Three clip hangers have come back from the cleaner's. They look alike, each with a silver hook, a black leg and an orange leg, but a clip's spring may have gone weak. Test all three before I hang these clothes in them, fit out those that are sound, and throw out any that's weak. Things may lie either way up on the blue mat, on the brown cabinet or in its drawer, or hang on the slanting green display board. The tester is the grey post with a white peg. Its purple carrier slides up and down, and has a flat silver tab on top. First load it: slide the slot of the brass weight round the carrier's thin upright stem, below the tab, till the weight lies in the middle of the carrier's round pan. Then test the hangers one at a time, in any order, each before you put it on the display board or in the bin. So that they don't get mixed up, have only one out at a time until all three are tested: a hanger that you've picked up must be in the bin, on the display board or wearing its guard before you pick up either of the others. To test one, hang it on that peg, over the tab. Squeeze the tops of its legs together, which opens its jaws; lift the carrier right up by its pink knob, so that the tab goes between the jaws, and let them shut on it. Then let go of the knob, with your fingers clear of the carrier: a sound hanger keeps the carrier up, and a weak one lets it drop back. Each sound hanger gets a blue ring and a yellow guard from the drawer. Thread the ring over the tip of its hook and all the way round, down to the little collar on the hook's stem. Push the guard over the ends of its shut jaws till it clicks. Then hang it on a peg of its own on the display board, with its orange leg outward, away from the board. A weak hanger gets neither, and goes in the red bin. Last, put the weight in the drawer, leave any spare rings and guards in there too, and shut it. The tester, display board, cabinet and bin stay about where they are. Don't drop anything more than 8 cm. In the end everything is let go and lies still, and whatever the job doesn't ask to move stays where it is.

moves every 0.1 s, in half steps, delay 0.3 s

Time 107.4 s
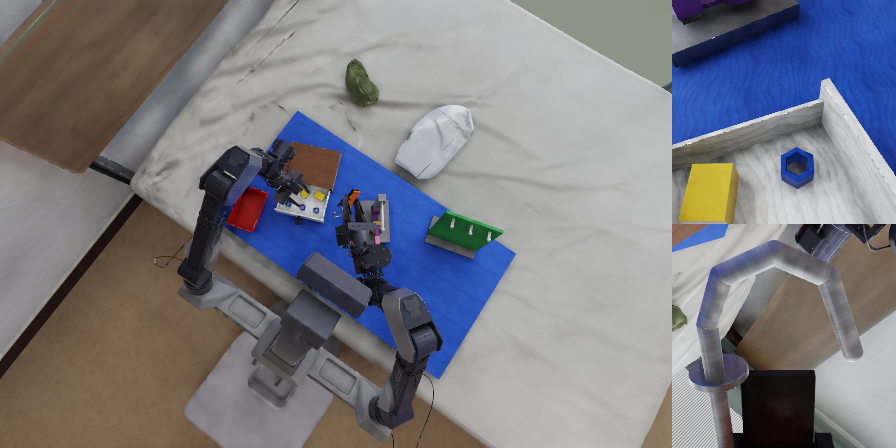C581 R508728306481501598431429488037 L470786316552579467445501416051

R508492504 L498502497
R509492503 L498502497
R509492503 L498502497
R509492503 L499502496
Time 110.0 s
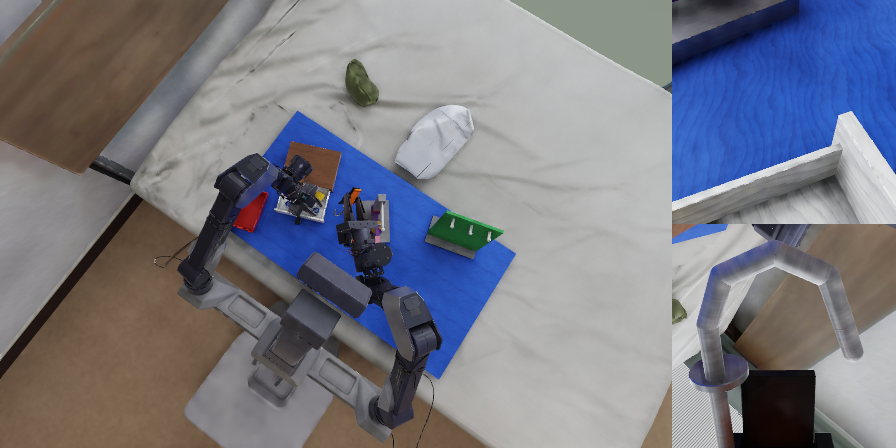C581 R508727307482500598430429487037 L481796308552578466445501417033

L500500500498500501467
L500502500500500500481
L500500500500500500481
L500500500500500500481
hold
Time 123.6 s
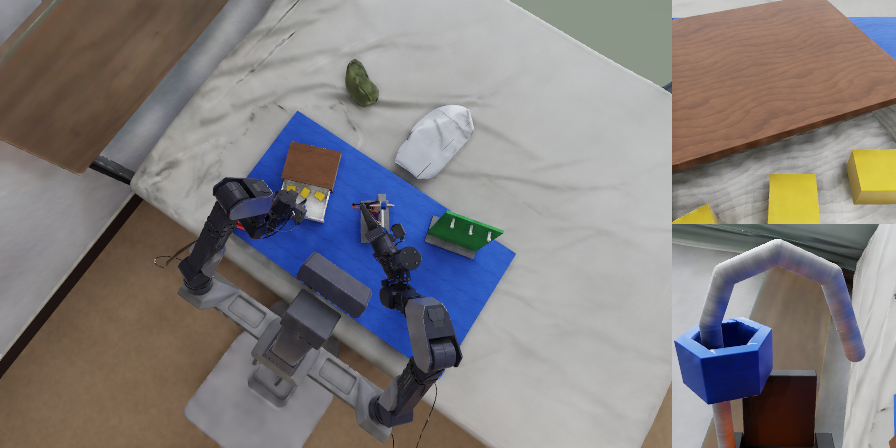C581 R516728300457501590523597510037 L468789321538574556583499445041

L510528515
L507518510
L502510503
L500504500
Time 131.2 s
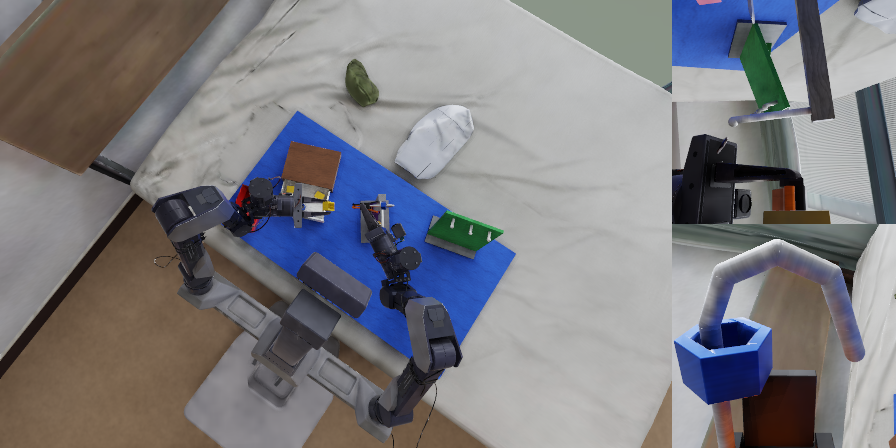C581 R516728300457501590523597510037 L494730299599514501500489599024

hold
L521510502
L541522503499500503490
L553532500
L555534499499504506490
L548524496
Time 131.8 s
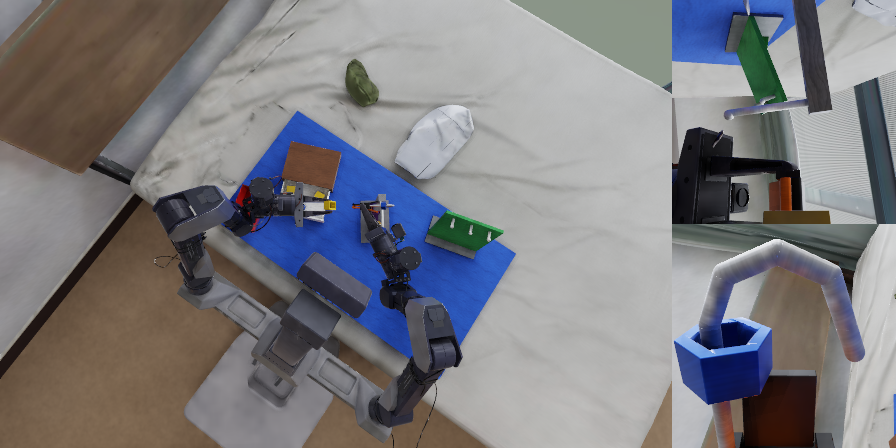C581 R516728300457501590523597510037 L496729300599513502500488599024

L542514498
L531502496
L524494496
L515490497501500509490
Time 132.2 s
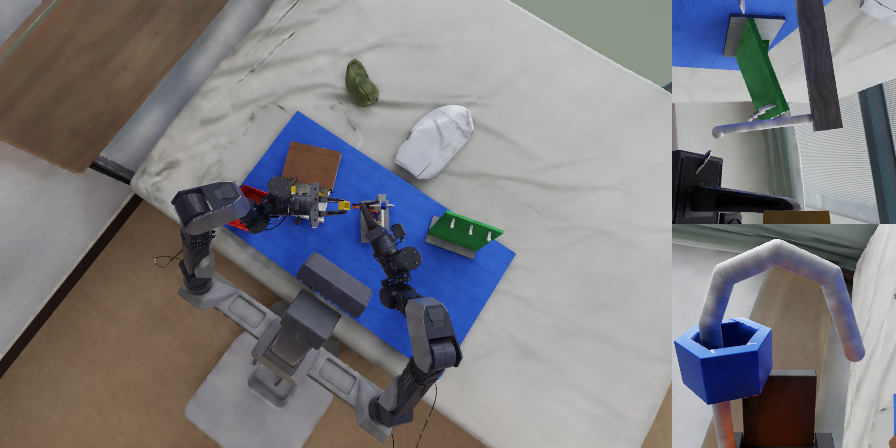C581 R516728300457501590523597510037 L506733300599515501501489599024

L511486498501500516490
L504478499503498522490
L503474498504498524490
L505476497503498525490
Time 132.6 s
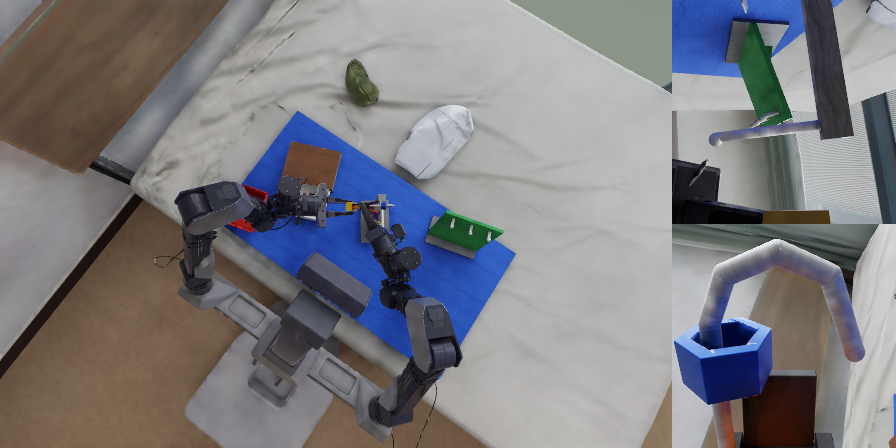C581 R516728300457501590523597510037 L510734299598519500502490599024

L508480497502498528490
R494504499 L514484495502498520490
R494502499 L517486493502500513490
R496504498 L520490494
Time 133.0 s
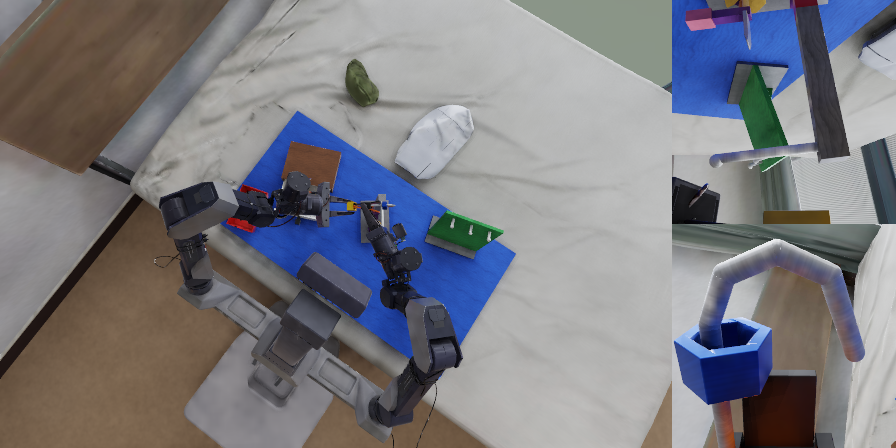C581 R517728300458500591523597510037 L510733300591541504501490599024

R492504498 L521492495
R489506498 L524492496
R485508496 L524490496
R482506495498494501490 L522488492501504494490
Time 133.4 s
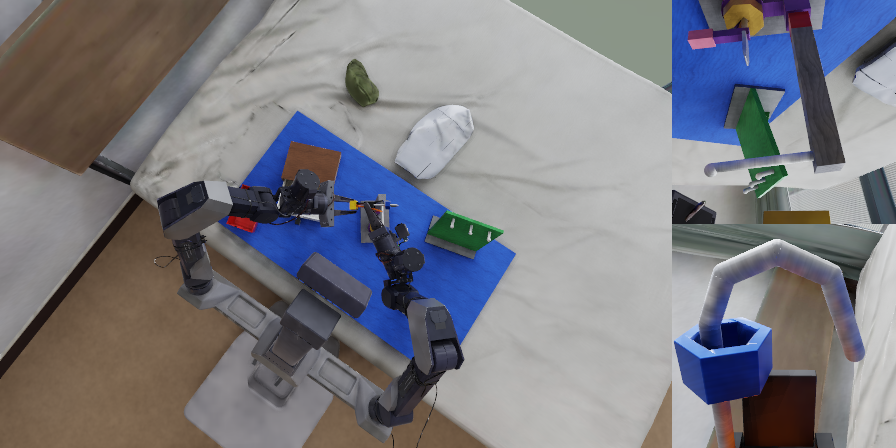C581 R519726300460499592524596511037 L511732300586550506500489599024

R477506494498492501490 L518488490501504494490
R474508494498492501490 L506488491501504494490
R474508494497492502490 L497488492500504493490
R474508494497492502490 L499490491500504493490
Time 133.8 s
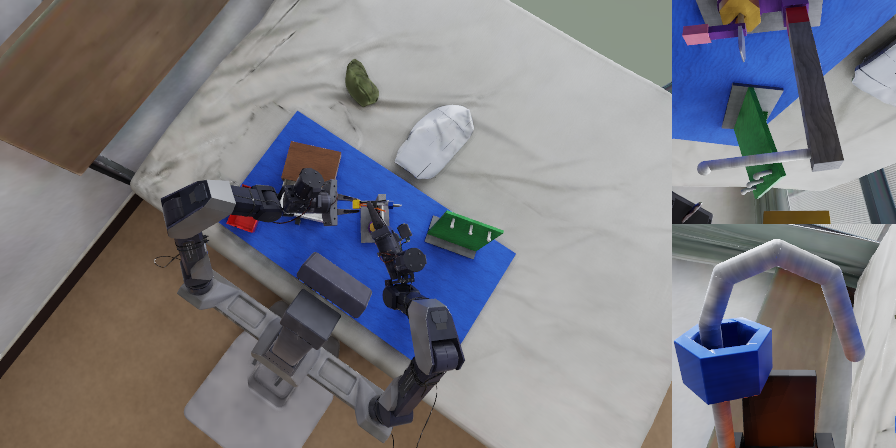C581 R521726300462499593525596511037 L513732301586551506499489599024

R474508494497492502490 L499494496
R477508494498492501490 L502492496
R477508494498492501490 L503492498
R478508496498494501490 L503492498
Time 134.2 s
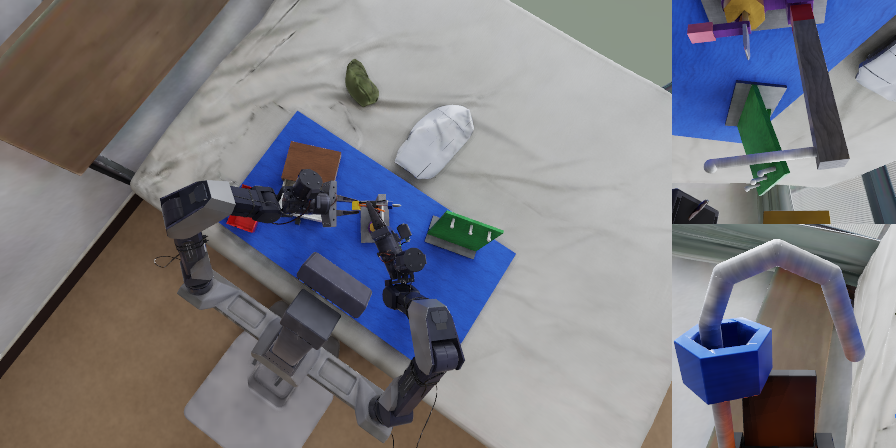C581 R520726300461500592524596511037 L513732300587549505500489599024

R478508496498494501490 L503494498
R478508496498494501490 L503494498
R478508496497494502490 L503494498
R478510496497494502490 L503494498
R478508496498494501490 L503494498
R478508496498494501490 L503494498
R477510494497494502490 L503496498
R477512494496494501490 L502496496
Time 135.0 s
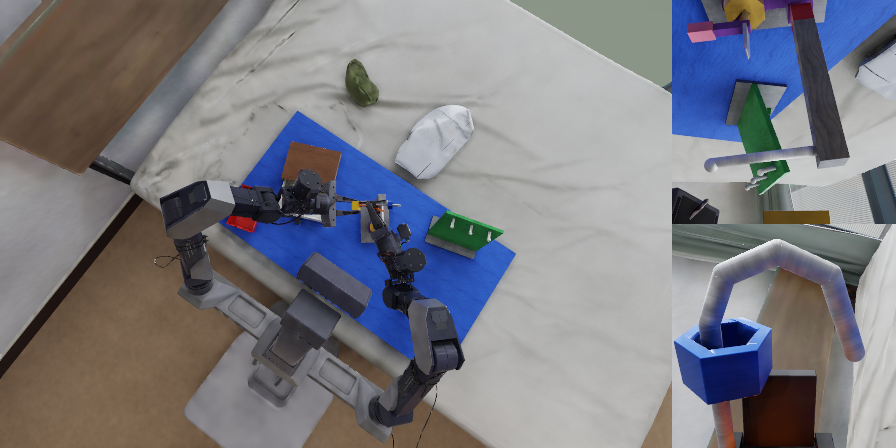C581 R520726300461499592524596511037 L513731300587549505500489599024

R477512494496492501490 L502498496
R477512494496492501490
R477512494496494501490 L503498498
R477510494497494502490 L502496499
R477510494497494502490 L502496499
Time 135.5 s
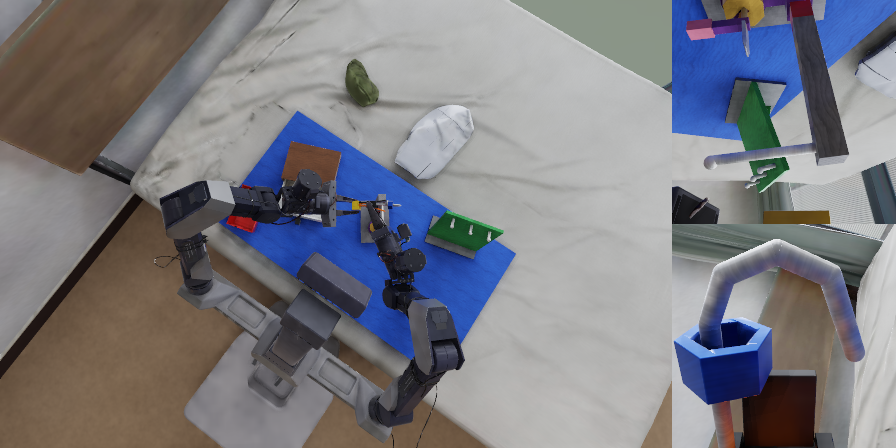C581 R520726300461499592524596512037 L513731300587549505500489599024

R477512494496494501490 L502496499
R478510496496494501490 L502496499
R478510496497494502490 L502496499
R478510496497494502490 L502496499
R478510496497494499490 L502496499
R478510496497494499490
R477510494497494502490
R477510494497494502490 L487502499
R477512494496492501490 L473506499
R478512496496492501490 L461512503
R483510497 L455514509
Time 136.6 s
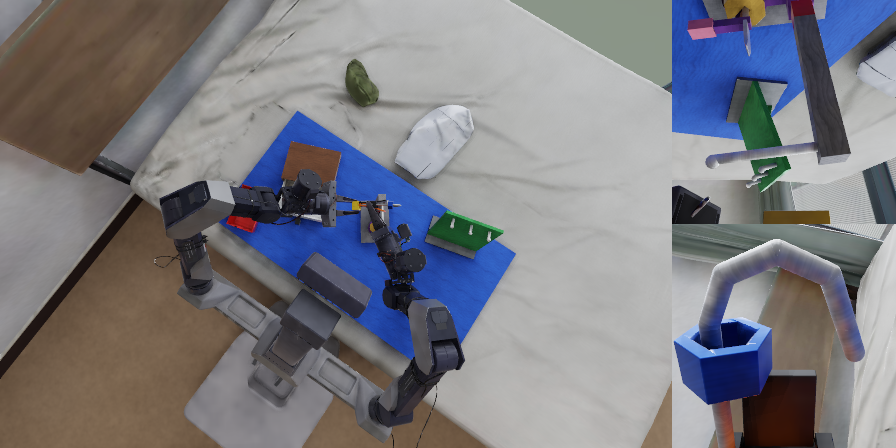C581 R520726300461499592524596512037 L513731299588548504501489599024

R487504499 L452500508500498486490
R490500500 L453488506500498468490
R490498500 L456490506498498470490
R492498498 L462496504496498473490
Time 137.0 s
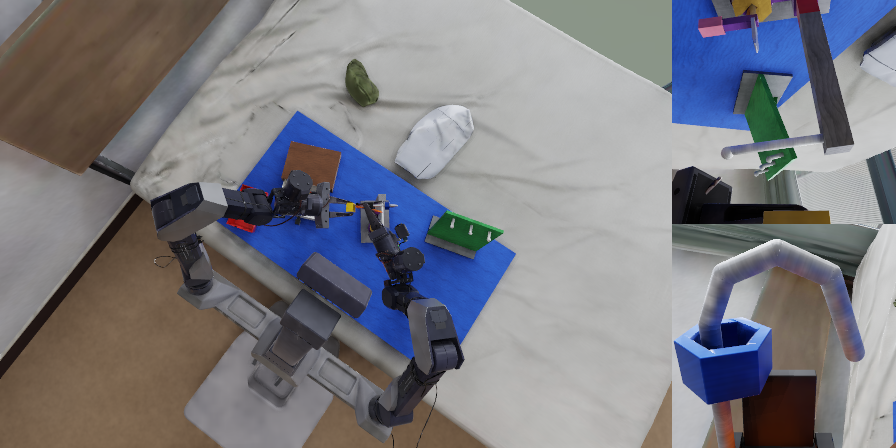C581 R519728300459501591524597510037 L508729298591542502503488599024

R492498498 L476506507496496488490
R494498499 L486520507
R494498499 L492522506497496507490
R494498499 L492522506497496507490
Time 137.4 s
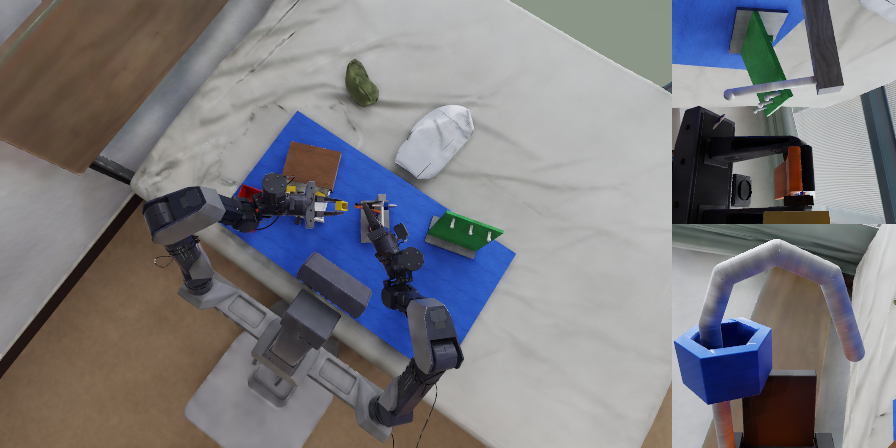C581 R518728300458501591524597510037 L502722298598518500502487599024

L493522505496496508490
L495522506496496508490
L493522505496498508490
L493522505497498507490
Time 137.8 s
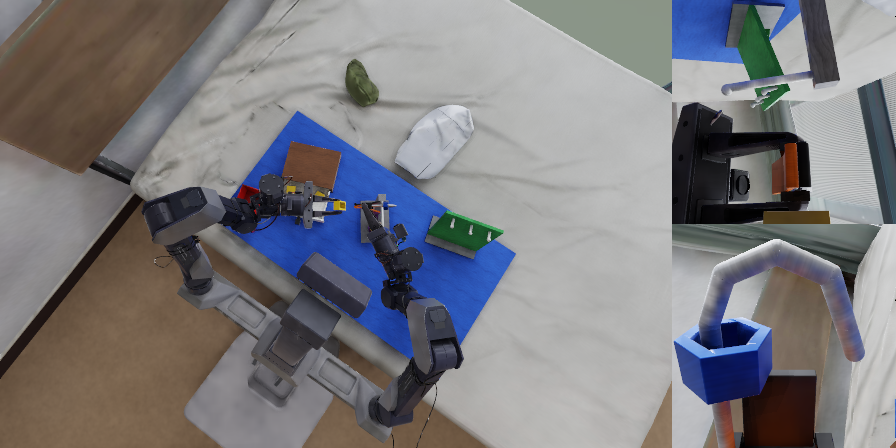C581 R517727300458501591523597510037 L502722298599517501501487599024

L495522506497496507490
L495522506496496508490
L493522505496496508490
L493520505497496507490
L493520505497498507490
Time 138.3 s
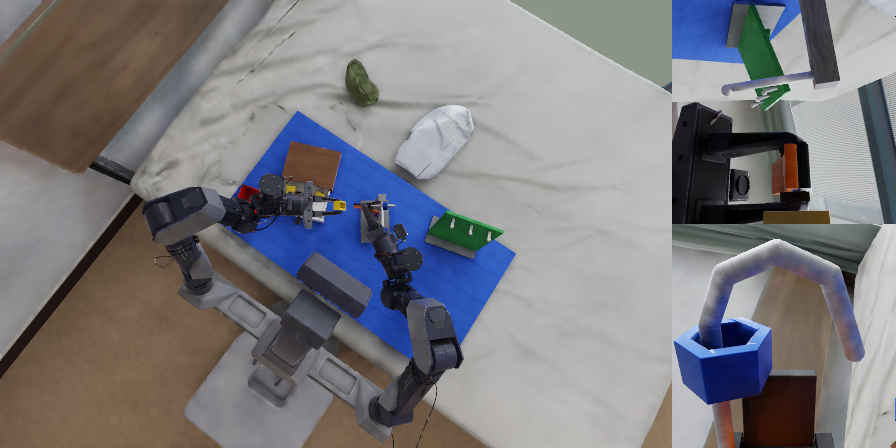C581 R517727300458501591523597510037 L502722298599517501501487599024

L493520505496498508490
L495520506496496508490
L495520506497496507490
L493520505497496507490
L493520505497496507490
L503532508496496505490
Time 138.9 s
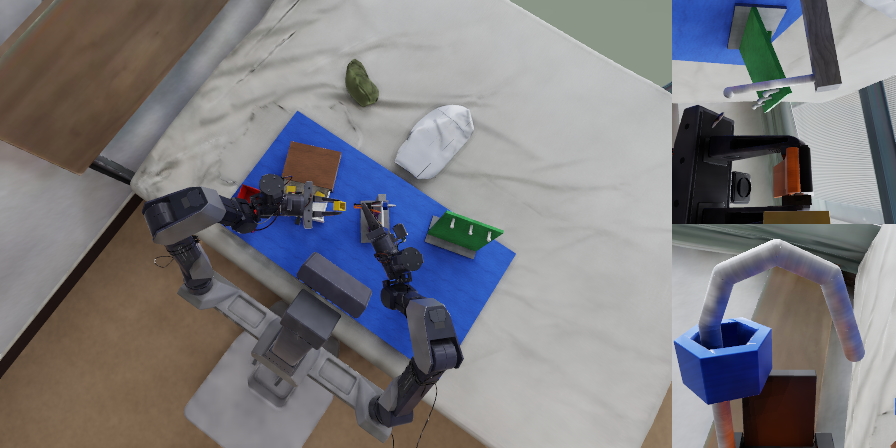C581 R517727300458500591523597510037 L502722298599517500502487599024

L511546509495498503490
L516562509493498505490
L514568510495496506490
L514568510495496506490
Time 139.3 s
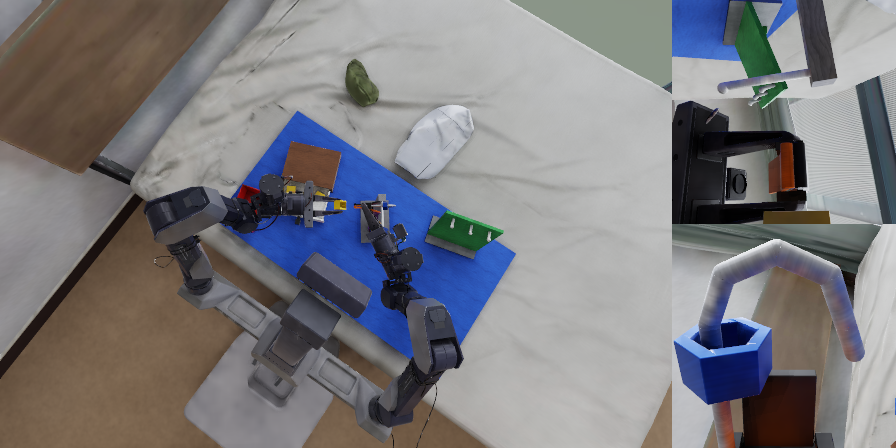C581 R517727300458500591523597510037 L503722298599515501501486599024

L514566510493498505490
L507552507495498506490
L499540506494496509490
L493524505496496508490
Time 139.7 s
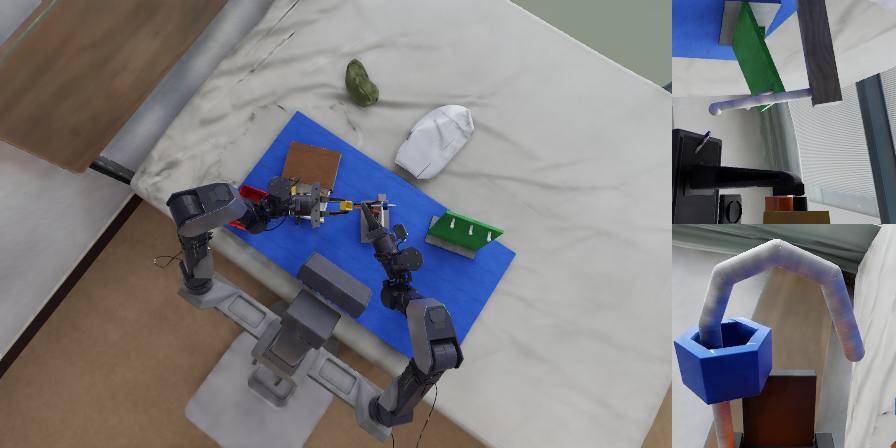C581 R517727300458500591523597510037 L506728299599512501500487599024

L492520506497496507490
L492520506497496507490
L493520505497496507490
L493520505496498508490
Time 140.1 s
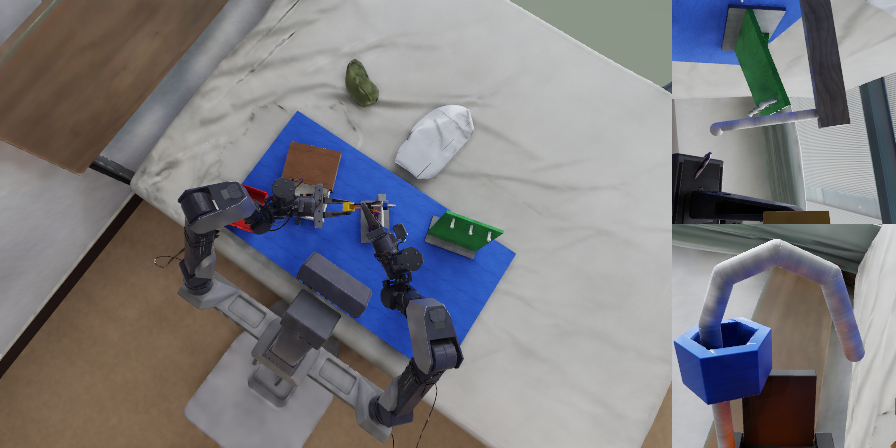C581 R517727300458500591523597510037 L508733299599512500501488599024

L493520505496498508490
L493518507497496507490
L495518506496496505490
L495518506496496505490
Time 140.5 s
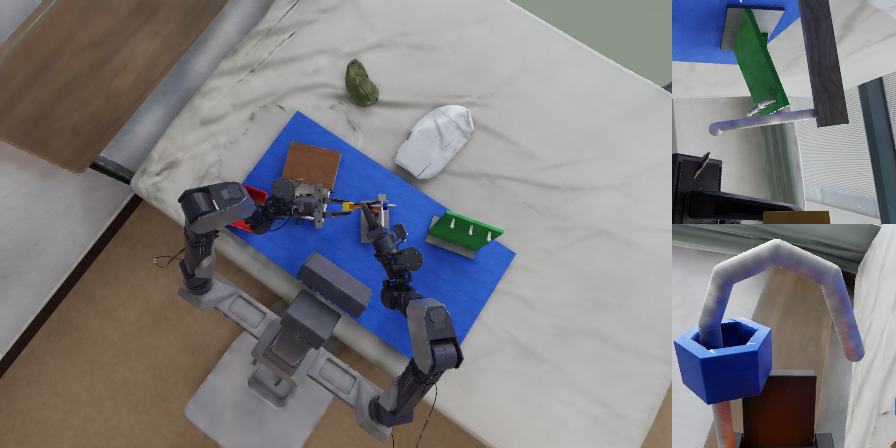C581 R517727300458500591523597510037 L508733299599512501501488599024

L493518505497496507490
L493520505496498508490
L493520505496498508490
L493520507497496507490
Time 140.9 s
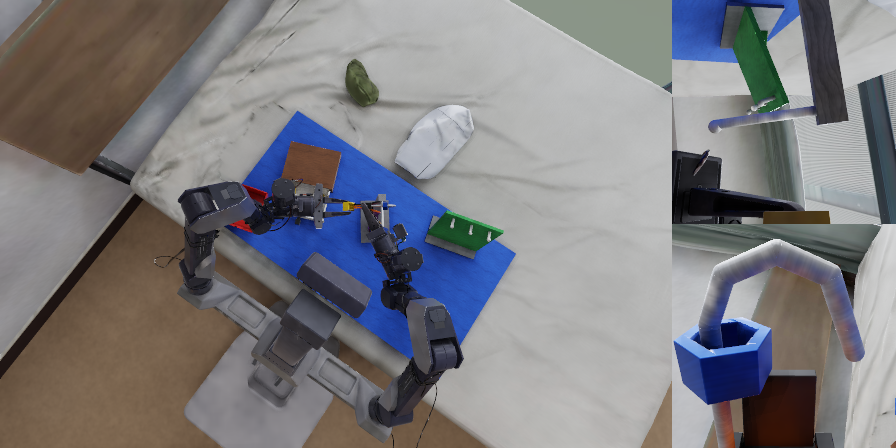C581 R517727300458500591523597510037 L508732299599512501500488599024

L493518505497496507490
L493518505497496507490
L493518505497498507490
L493520507496498508490
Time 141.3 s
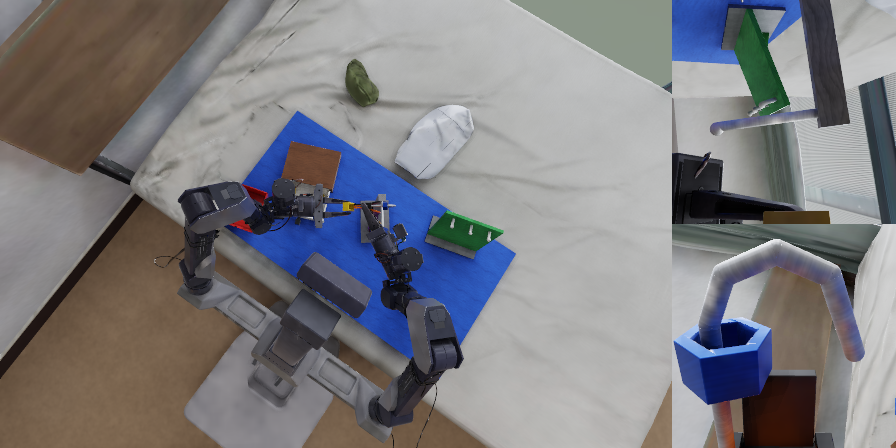C581 R517727300458500591523597510037 L508733299599512501501488599024

L493520507496496508490
L495518506497496507490
L493518505497496507490
L493518505497496507490
L495518506497496507490
L493518507497498507490
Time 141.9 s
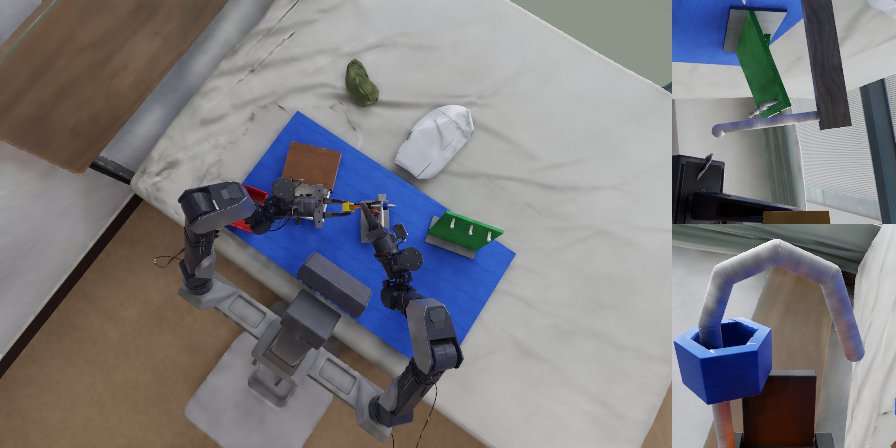C581 R517727300458500591523597510037 L508733299599513501501489599024

L493518507496498505490
L502510506496496508490
L509504506495494511490
L509498506496496512490
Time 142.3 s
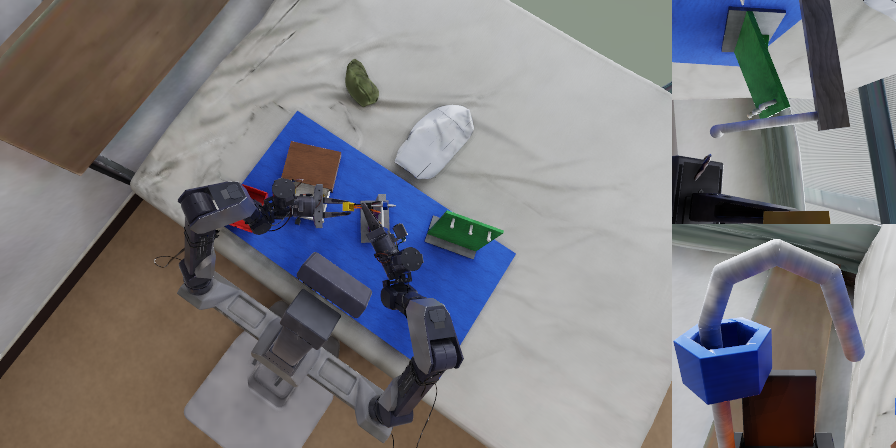C581 R517727300458500591523597510037 L508733299599513501501489599024

L507492503497496514490
L501496504500494524490
L495494503500496532490
L495492503499496534490
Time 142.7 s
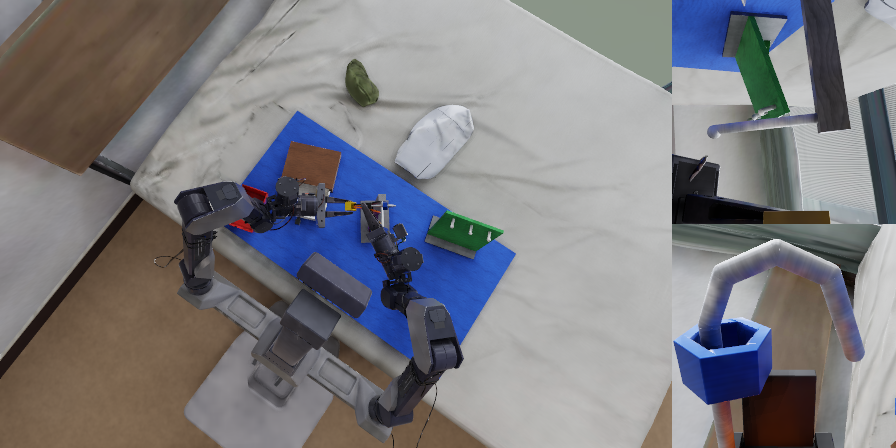C581 R517727300458500591523597510037 L509733299599517501500490600024

L498494504499494534490
L501500502499496530490
L503504501500496524490
L509508499500498514490
